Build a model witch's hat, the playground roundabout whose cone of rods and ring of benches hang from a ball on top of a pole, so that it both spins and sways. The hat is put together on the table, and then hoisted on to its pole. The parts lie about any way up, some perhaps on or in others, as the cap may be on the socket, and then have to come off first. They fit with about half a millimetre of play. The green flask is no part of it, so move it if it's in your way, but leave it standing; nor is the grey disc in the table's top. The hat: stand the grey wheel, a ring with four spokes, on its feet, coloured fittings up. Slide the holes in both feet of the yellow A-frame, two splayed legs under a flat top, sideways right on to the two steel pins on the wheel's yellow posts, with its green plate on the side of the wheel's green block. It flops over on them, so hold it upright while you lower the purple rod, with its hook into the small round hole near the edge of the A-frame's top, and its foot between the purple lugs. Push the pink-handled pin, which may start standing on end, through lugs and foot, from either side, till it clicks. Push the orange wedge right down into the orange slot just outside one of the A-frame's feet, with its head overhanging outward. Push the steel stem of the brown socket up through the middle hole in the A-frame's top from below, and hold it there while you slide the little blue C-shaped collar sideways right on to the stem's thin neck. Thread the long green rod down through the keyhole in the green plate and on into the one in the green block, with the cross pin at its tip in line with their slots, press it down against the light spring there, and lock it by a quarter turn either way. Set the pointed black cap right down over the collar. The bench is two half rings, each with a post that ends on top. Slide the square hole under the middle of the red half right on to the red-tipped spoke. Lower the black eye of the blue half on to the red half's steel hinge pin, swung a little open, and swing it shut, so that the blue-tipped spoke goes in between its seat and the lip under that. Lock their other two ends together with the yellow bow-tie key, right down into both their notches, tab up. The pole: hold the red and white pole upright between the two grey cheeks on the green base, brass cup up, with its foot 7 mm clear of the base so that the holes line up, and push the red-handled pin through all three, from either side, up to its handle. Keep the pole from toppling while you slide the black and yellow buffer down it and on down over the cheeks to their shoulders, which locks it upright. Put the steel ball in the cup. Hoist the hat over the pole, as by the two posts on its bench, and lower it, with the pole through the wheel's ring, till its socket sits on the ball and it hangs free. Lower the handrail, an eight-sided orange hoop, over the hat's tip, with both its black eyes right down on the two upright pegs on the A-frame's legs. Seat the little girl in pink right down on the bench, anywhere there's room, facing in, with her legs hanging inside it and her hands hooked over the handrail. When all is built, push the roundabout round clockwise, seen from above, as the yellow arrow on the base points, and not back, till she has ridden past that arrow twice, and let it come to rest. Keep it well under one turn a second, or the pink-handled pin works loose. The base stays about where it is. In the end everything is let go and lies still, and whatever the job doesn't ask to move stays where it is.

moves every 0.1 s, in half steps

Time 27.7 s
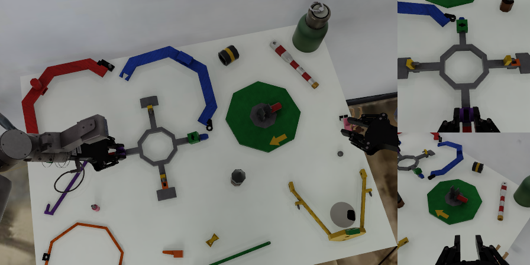C571 R582710322430558542548496587024e633678214 L456735314568571516523500403020e402670223

R520518386484464479500
R522518386484464479500
R522516386484464479500e534422472
R521516388484464479500e534418474
R523520382480460476500
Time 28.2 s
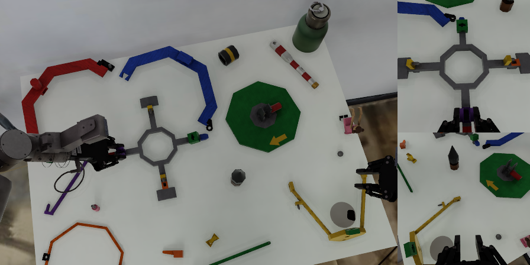C571 R586713296432573513520502598024e640664207 L456735314568571516523500403020e402670223

R524520386480460476500
R527518401480458476500
R531520410479454474500
R520532439482462478500
R505540462485474485500
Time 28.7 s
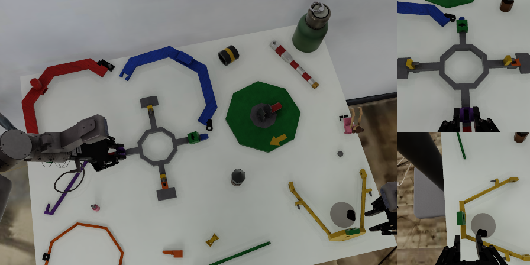C571 R592719273451584477484517597024e647640213 L456735314568571516523500403020e402670223

R497534483493488493500
R494526491
R495514495e498518498
R497504495e498518498
R497498504
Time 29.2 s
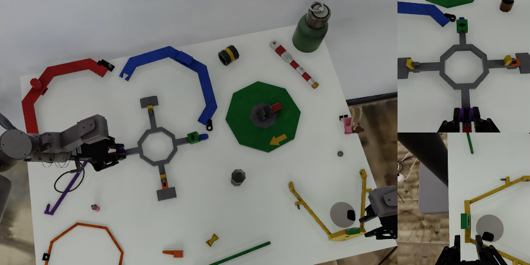C571 R591723271454585474482520596024e648641217 L456735314568571516523500403020e402670223

hold
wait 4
R494514497
R489524494
R487522491
R487518491e498522500
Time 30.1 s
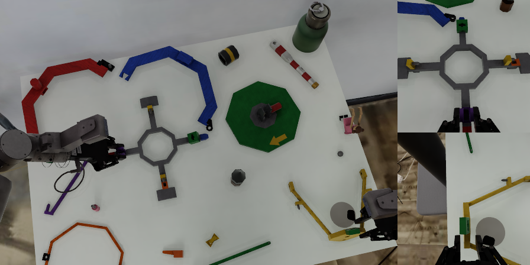C571 R589727270454585474482520596024e648641217 L456735314568571516523500403020e402670223

R491516492e496526497
R488510498
R492510498
R493510497498500500493
R493512497498498500493
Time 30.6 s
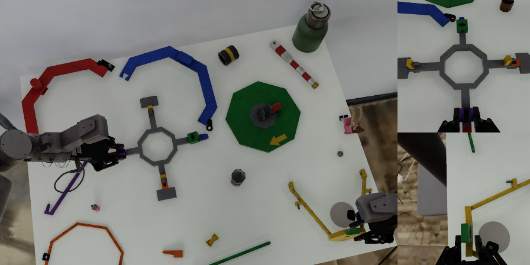C571 R588729269454585474482520596021e647644217 L456735314568571516523500403020e402670223

R494508499500500500495e500510502
R498506500e499512496
R500502502500500500483
R500500502500500500483
R500500500500500500491
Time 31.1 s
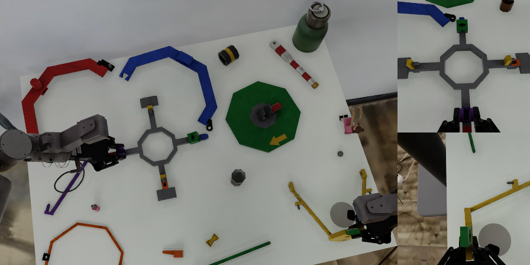C571 R587731269454585473482520596010e647645217 L456735314568571516523500403020e402670223

R500500500500500500490
R500500500500500500490
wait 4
R500484500
R498466500
R460454507497508516490
R425450510494514529490
R406454514493516537490
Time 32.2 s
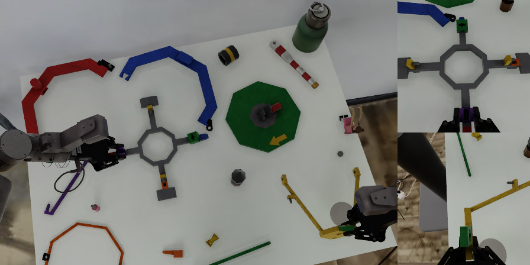C571 R577721270441577474486522597010e647647217 L456735314568571516523500403020e402670223

R397460517492518541490
R398458523490520541490
R403456526488520540490
R408450531486520540490
R412450534485522538490
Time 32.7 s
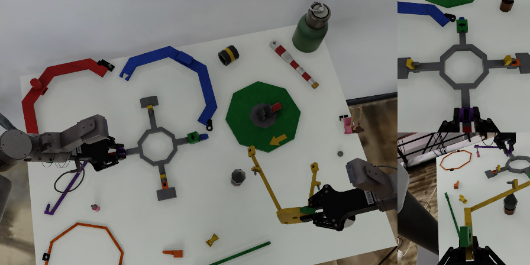C571 R554710276415550481494527596010e647649223 L456735314568571516523500403020e402670223

R417446541485524538490
R421444542483522537490
R426446547479522537490
R429448552477522536490
R435456555474524532490
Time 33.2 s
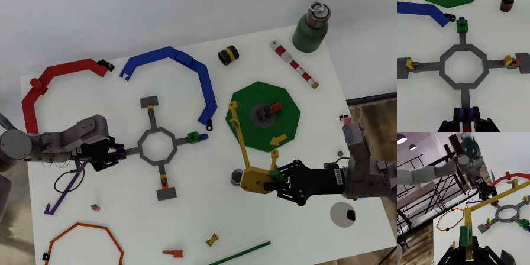C571 R531692291400509501505545589010e645640247 L456735314568571516523500403020e402670223

R439470551471520525490e438424655
R434480544465518526490
R434482548460520529490
R432490548456518526490
R428498547455516524490
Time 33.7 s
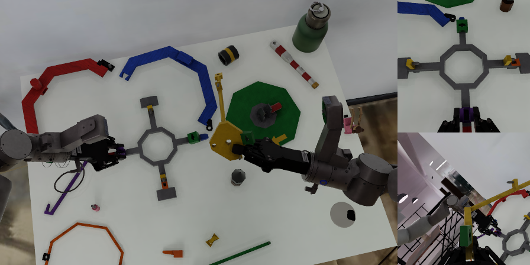C571 R516686307403489522507574567010e631634274 L456735314568571516523500403020e402670223

R421508538452512519490
R419516529447510512490
R451510513468504506490
R480498496493498503490
R496498497
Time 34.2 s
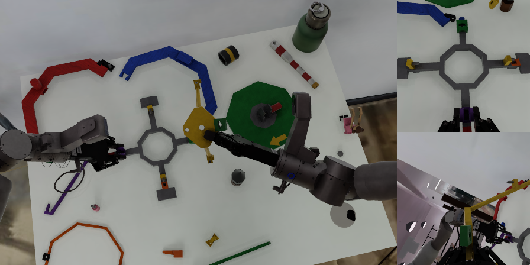C571 R504688312406489531504590544010e623638283 L456735314568571516523500403020e402670223

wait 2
R502498500e502498498
R511494506503498496490e512490490
R528486514505498493490e527478477
R543478522506498491490e540468463
R553472522506498489490e549466448
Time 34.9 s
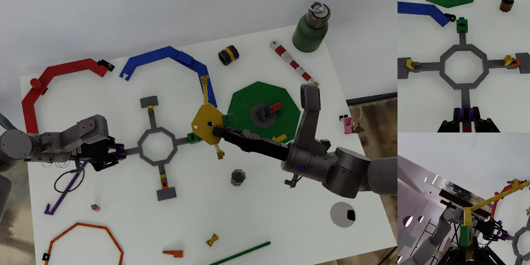C571 R510686314404494528508588546010e628635277 L456735314568571516523500403020e402670223

R563468524509500485490e558468434
R567464521509500485490e560478420
R568462517509500487490e560492410
R563464510509500487490e555510405
R555468502508500489490e547528401
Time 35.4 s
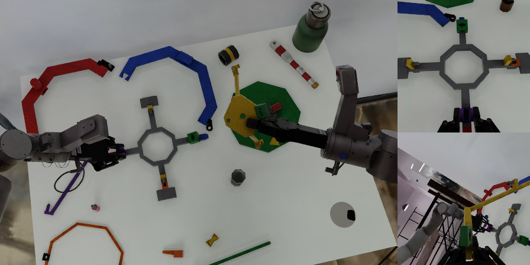C571 R525681316403506525519584551010e642633257 L456735314568571516523500403020e402670223

R542470494508500491490e538550406
R527474487508498491490e527568413
R514478482507496493490e512580427
R496478481509492496490e499594443
R481474482511490498490e487600461
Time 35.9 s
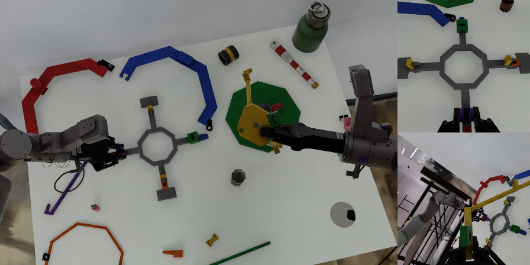C571 R530679311403515520524579557010e646650239 L456735314568571516523500403020e402670223

R471474480513490498490e478596477
R465476481513490498490e471588490
R463478483510490500490e469576502
R466478485508490500490e470562508
R472482488508492500490e476546510
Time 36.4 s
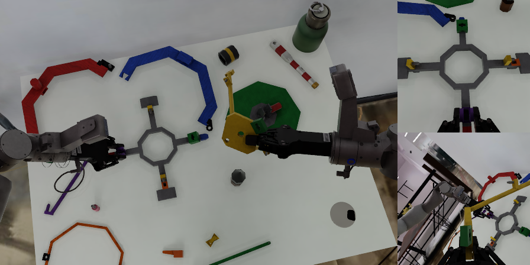C571 R523676306402518513522574564010e640668237 L456735314568571516523500403020e402670223

R481486494506496501490e484526507
R491492496e493512505
R496496497
R498496500
hold
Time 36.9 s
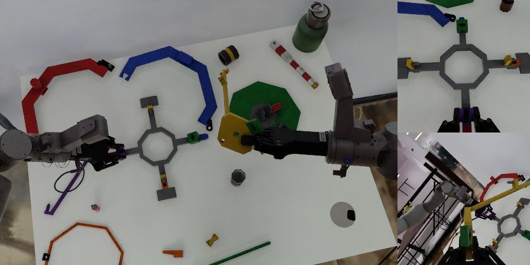C571 R521675306402517512521572566010e638671238 L456735314568571516523500403020e402670223

hold
hold
hold
R488506500493502503490
R476514499489504506490
R451528501477508512490
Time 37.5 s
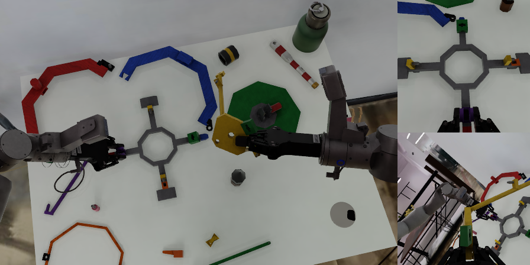C571 R517677306402515513520577561010e636675238 L456735314568571516523500403020e402670223

R433538501466510516490
R418544501460510519490
R414544502459512521490
R410548501459514521490
R409550499457514520490
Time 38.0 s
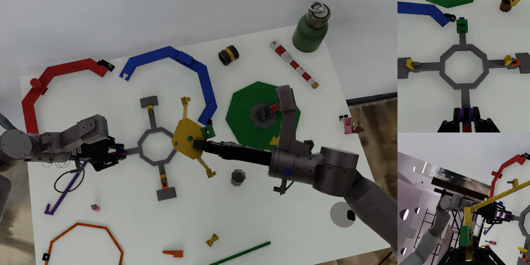C571 R497689307402506521512595529010e620692237 L456735314568571516523500403020e402670223

R409550499455512520490
R411550499457512520490
R430540515468510516490
R446530524478506510490
R472514531489504504490
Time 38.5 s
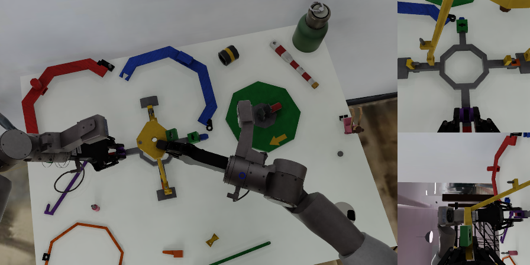C571 R480698310404500528500600501010e602703235 L456735314568571516523500403020e402670223

R487504524
R497502516
R500502508
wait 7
R500502500
R500502500
R499502506
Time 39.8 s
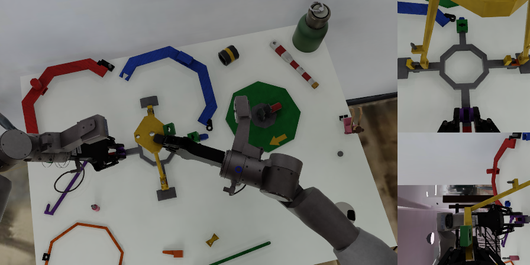C571 R479699312404500529500600500010e600703237 L456735314568571516523500403020e402670223

R498502510
R498500508
R497498506
R497498504
R497498504
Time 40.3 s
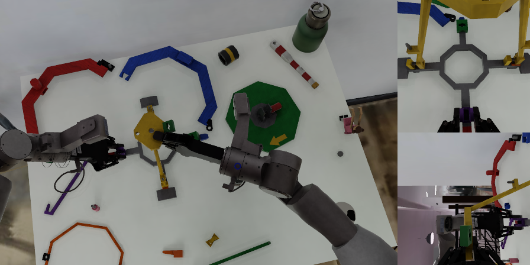C571 R478699314404500529500600500010e599703238 L456735314568571516523500403020e402670223

R499500504
R499500504
R499500504
R497500506
R499500506
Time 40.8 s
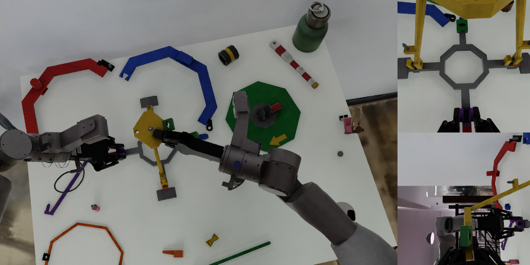C571 R478699315404500529500600500010e599704239 L456735314568571516523500403020e402670223

R499500504
R499500504
R499500506
R499500506
R499500506
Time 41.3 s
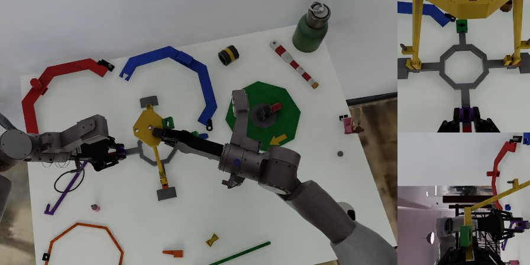C571 R478699316404500528500600500010e598704240 L456735315568571516523500403020e402670223

R499500506
R499500506
R499500506
R499500506
R499500504
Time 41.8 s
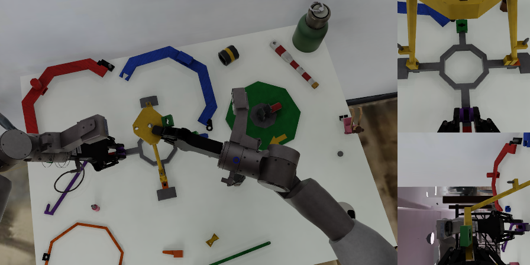C571 R478699317404500529500600500010e598704241 L456735315568571516523500403020e402670223

hold
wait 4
L500500500500500500514
L500500500500500500507
L500498500500500500505
L501494504
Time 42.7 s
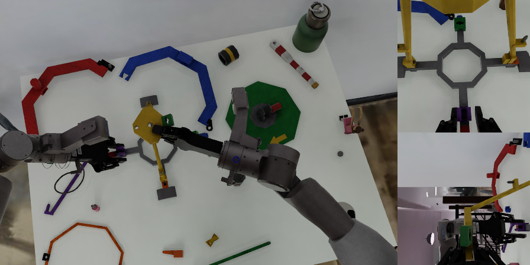C571 R478699317404500529500600500010e598704241 L456736314568572516522500403027e402670223

L501494504
L501494504
L498492502
L494490501
L486484497500500500505
L480480496500500500505
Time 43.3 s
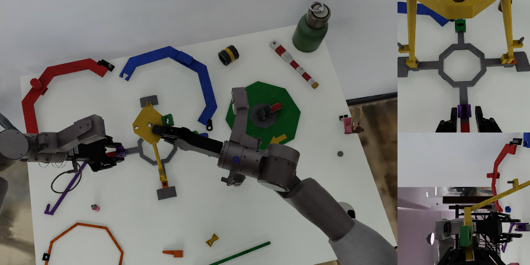C571 R478699317404500529500600500010e598704241 L454733314568571516523500403029e402668223

L474474497
L472472497e483468495
L480476498e484468497
L484488497
L494496497
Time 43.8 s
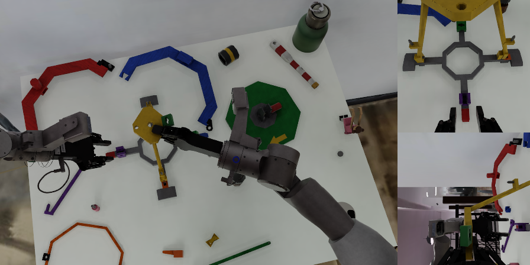C571 R478699317404500529500600500010e598704241 L450728313568571516523500403031e399664222

hold
hold
hold
L501500486502508502500
L501500474505514505500
L500500449511530508491
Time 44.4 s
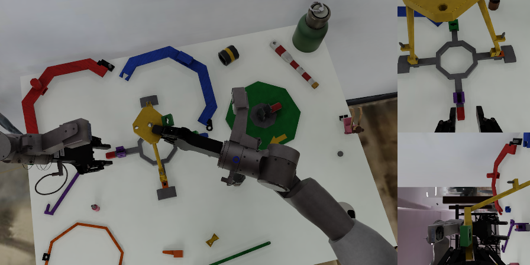C571 R478699317404500529500600500010e598704241 L450728309568573513514504401030e398662220

L499500429514542511491
L492500435516550513493
L489498449519554516500e491472502
L486496467521554516500e493470515
L481496470519556516500
